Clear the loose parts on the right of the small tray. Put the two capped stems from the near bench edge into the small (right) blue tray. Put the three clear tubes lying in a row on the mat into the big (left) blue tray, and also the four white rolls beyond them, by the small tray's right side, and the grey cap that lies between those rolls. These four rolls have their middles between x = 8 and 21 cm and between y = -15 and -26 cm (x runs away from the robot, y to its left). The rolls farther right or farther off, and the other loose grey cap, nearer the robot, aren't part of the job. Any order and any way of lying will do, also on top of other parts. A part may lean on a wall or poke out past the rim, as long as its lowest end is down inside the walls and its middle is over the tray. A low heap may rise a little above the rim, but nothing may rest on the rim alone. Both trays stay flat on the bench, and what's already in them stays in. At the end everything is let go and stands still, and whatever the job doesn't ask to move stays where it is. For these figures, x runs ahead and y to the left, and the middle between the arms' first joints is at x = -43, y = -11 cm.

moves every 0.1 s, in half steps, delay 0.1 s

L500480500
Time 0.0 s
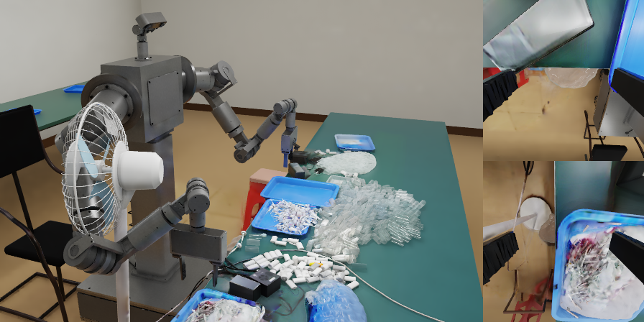C520 R469706551499600499595500469096e406673528 L560704805499600505468504405096e514687823

L500460500
L500438494500500500460
L498420488500500500460
L503452490497500499460
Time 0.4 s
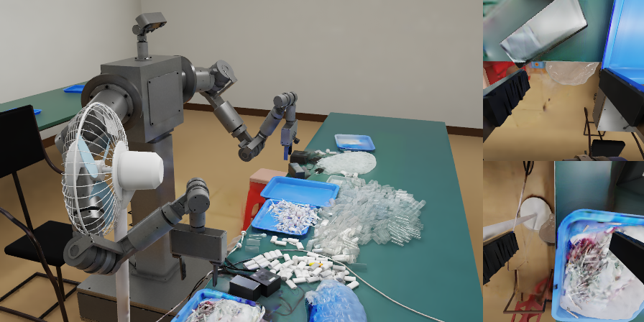C520 R469706551499600499595500469096e406673528 L559693804498600505468504405066e520684820

L504490505501500497469
L500500500500500500489
hold
hold
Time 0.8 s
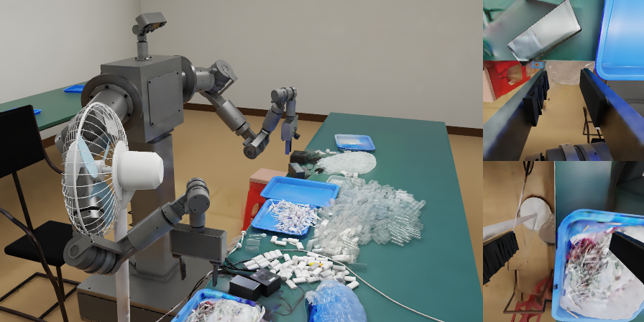C520 R469706551499600499595500469096e406673528 L559690804498600505468504405031e525680823

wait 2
L500502489500504500500e501500496
L504506458498512501500e503498484
L508508416494524502500e507492466
L504510377492536503500e509488448
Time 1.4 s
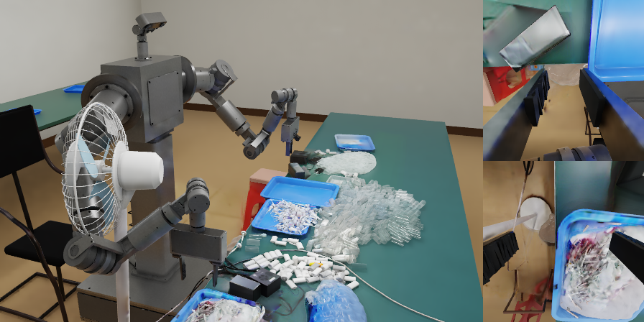C520 R469706551499600499595500469096e406673528 L560691797498600504461503408030e526680820

L495514344491544503500e510482435
L481514318489550506500e510476422
L461512297489554506500e510468411
L440512286489558504500e508462404
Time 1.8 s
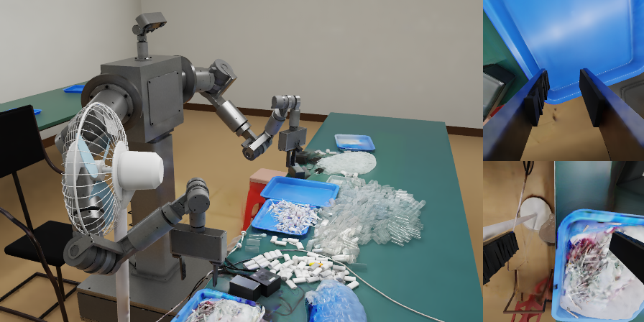C520 R469706551499600499595500469096e406673528 L557694760495600497431494428030e528675805

L421512286491558503500e503454397
L402512295493556505500e500446394
L390512308493554505500e494440394
L385514324494548500500e488434396
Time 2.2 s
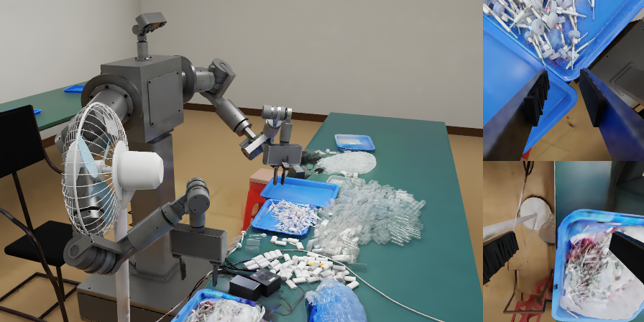C520 R469706551499600499595500469096e406673528 L538697712488599493407486465030e528664782

L389518347495542498500e482432402
L400520366497538497500e475428407
L417518383497532492500e471428415
L435516398494524489500e466432425
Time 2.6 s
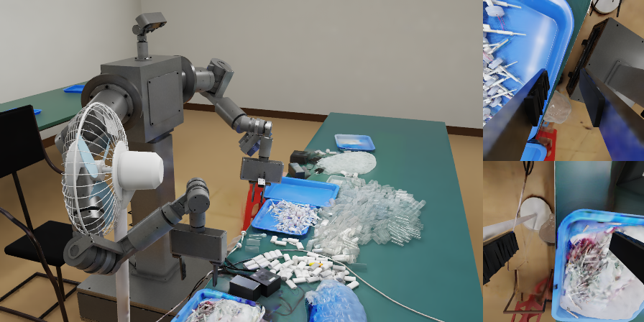C520 R469706551499600499595500469096e406673528 L515702679487599493401487497030e524650761

L453514411494518489500e466438436
L468510424496514489500e464442443
L483504434493512488500e468450454
L492500448494508489500e475462466
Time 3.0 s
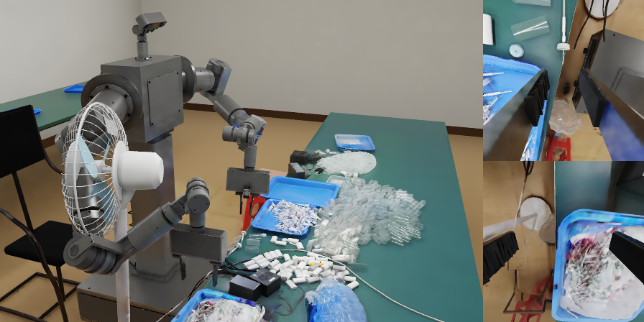C520 R469706551499600499595500469096e406673528 L505705660494599489401495511030e517637748

L498498465495504493500e479472476
L501498478496504495500e489486487
L502500493e494494496
hold
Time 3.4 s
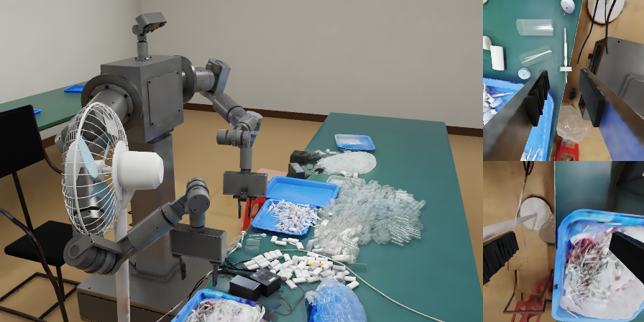C520 R469706551499600499595500469096e406673528 L504705653498599486401500515030e513632743

hold
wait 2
L498512501
L498524501
L498526501500498500500
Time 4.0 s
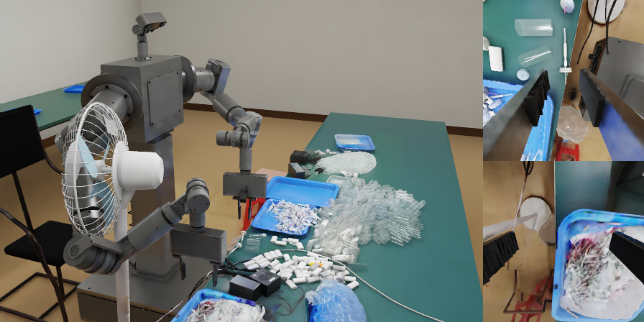C520 R469706551499600499595500469096e406673528 L504706653498599486401500515030e513632743

L496526501
L496526501
L498526501e494498496
L500526500e494498496
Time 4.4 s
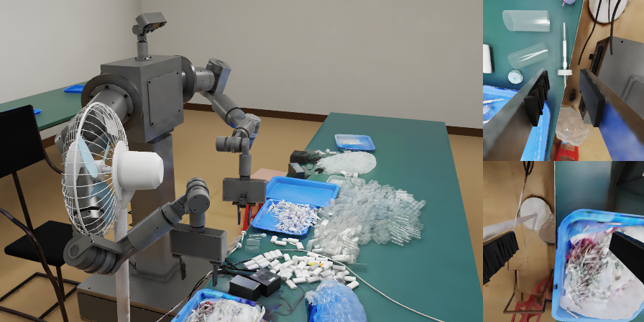C520 R469706551499600499595500469096e406673528 L504712653498599486401500514030e511635744

L504526501
L498528501
L498528501
L498524501
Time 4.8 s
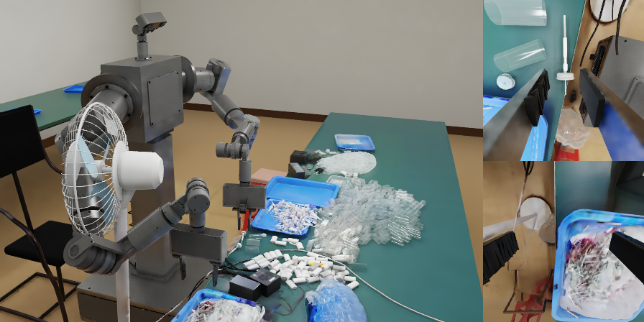C520 R469706551499600499595500469096e406673528 L504718653498599486401500514030e510636743

L498520501
L500518500
L500512500e498492494
L498508501e501488496
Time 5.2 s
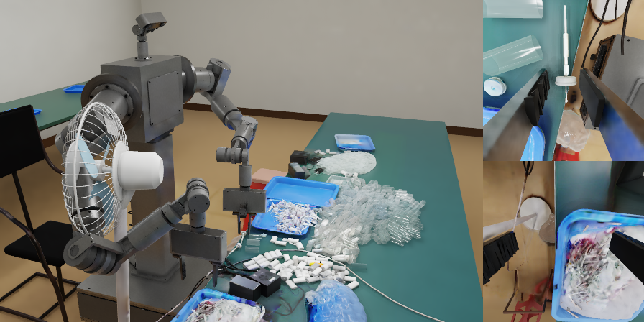C520 R469706551499600499595500469096e406673528 L504722653498599486401500514030e508638743

L503502501502498499480
L500500500502498499480
L499500498500500500492
L500500500500500500492
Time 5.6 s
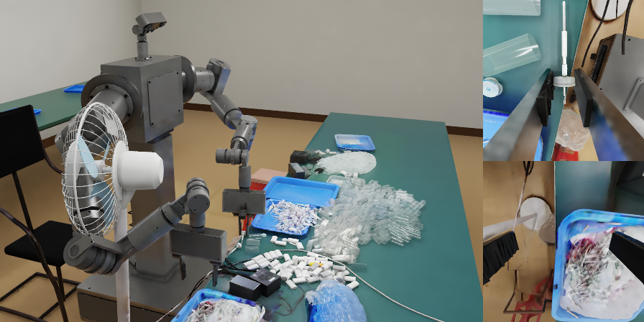C520 R469706551499600499595500469096e406673528 L504723653498599487401500513020e508636742

L500500500500500500492
L500480500
L500460500
L505438502
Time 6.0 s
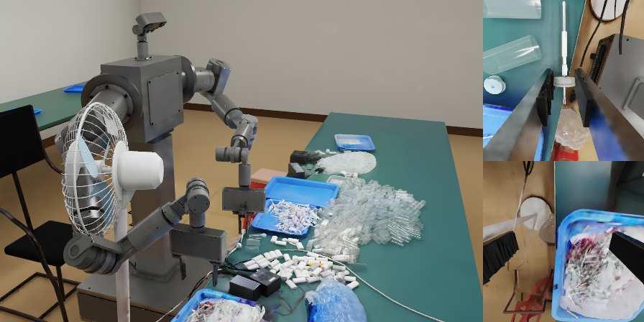C520 R469706551499600499595500469096e406673528 L503720653498599487401500513020e509635743

L509420507
L508452504
L504490499
hold
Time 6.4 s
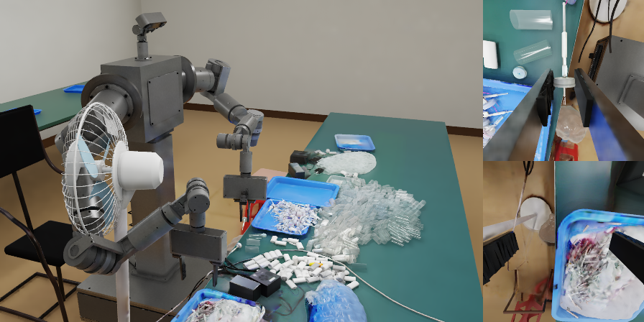C520 R469706551499600499595500469096e406673528 L505709654498599486401500513020e515630744

hold
L513502508500506500490e514502510
L544508533500518500490e548504532
L579514565500530500490e582508562
L596518589500538500490e598508584
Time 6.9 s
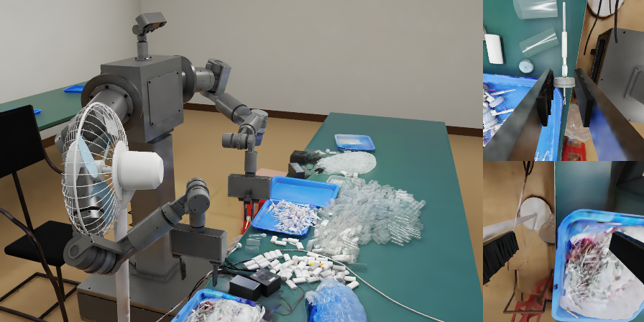C520 R469706551499600499595500469096e406673528 L511710659497599487403500524019e522631749

L592516594500538500490e592504590
L576510585500532500490e574502582
L546506558500520500490e545500554
L516502522500506500490e516500522
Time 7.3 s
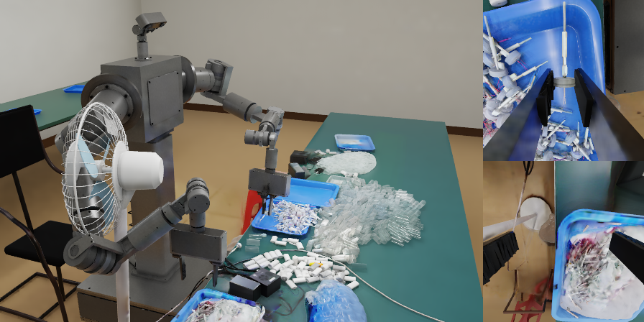C520 R469706551499600499595500469096e406673528 L528713677493599488413500549019e539632765

L503500503
hold
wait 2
L500512500
L500524500
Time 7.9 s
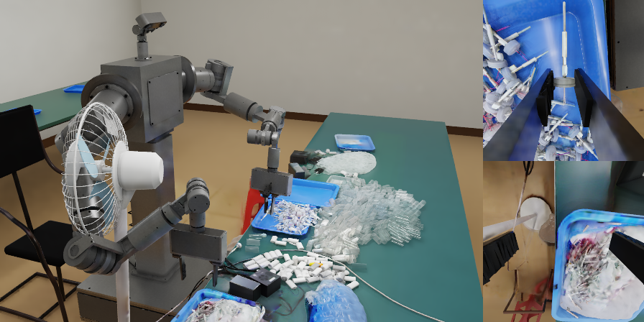C520 R469706551499600499595500469096e406673528 L529713679493599488413500550019e541632768

L501522502
L500516500
L500516500
L498510501500500500514
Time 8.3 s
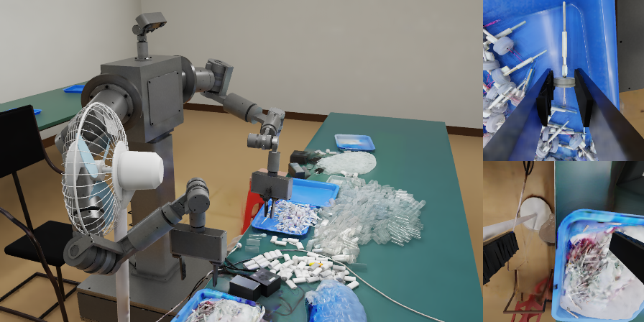C520 R469706551499600499595500469096e406673528 L529717679493599488413500550019e540634768

L498502501500500500510
hold
hold
hold
